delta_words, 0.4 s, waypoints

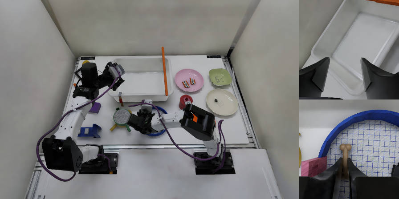R -27 937 437, -2 63 77, 100 0 3, 9. L -154 683 561, 66 31 68, 55 41 -72, 57. Camera 959, 0 85 52, 100 0 0

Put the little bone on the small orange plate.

R right 23 up 49 near 2 cw 1 close 9 L right 0 tipaway 0
